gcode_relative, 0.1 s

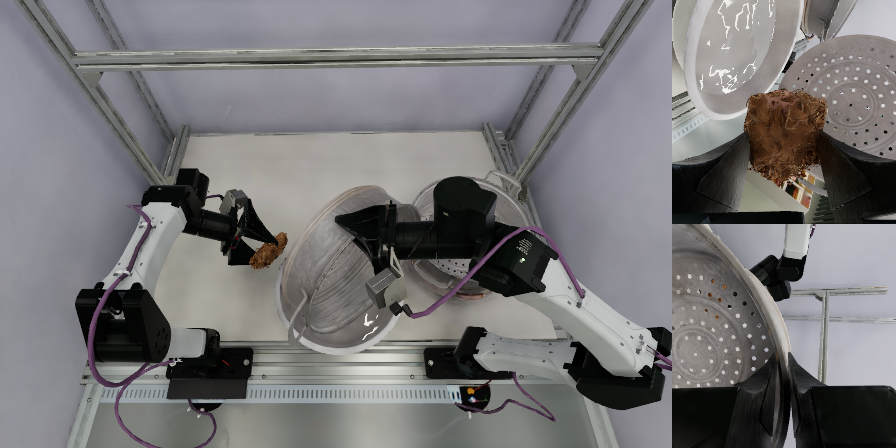R 137 -13 441, 8 97 -21, 17 20 97, 9. L 194 151 237, 3 -84 -53, 31 -50 81, 64. Camera -165 -16 953, 51 2 -86, 1 -100 -2

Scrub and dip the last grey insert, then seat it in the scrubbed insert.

T1 G91 G1 X-1.2 Y2.8 Z-3.6 A0.2 B-1.5 C1.2 S0.0
T2 G91 G1 X3.0 Y-1.3 Z0.6 A-0.7 B0.6 C0.3 S24.2
